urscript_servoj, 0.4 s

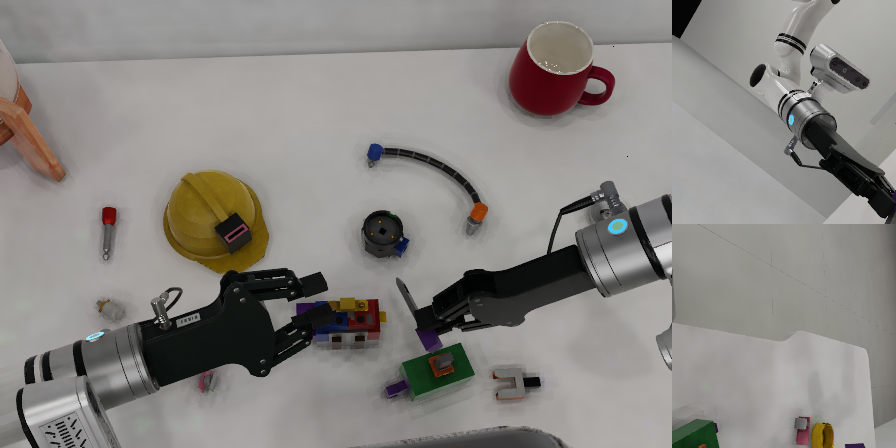R joints 24 84 -113 -72 116 74 181, 281 -85 174, -5 84 -55, 5 55 83, 11. L joints -10 -107 107 59 -132 -73 172, 296 14 214, 23 -97 -2, -59 -13 -79, 24. Camera 98 21 775, 43 -5 -90, -12 -99 0
servoj([0.4250, 1.4678, -1.9640, -1.2551, 2.0185, 1.2966, 3.1673]) # right
rq_move(208) # right
servoj([-0.1692, -1.8698, 1.8741, 1.0385, -2.2994, -1.2743, 2.9951]) # left
rq_move(156) # left

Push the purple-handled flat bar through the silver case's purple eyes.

servoj([0.3612, 1.5966, -1.8792, -1.0605, 2.1982, 1.3965, 3.0400]) # right
rq_move(254) # right
servoj([-0.2956, -1.8468, 1.8384, 0.9913, -2.2866, -1.4025, 3.1875]) # left
rq_move(157) # left
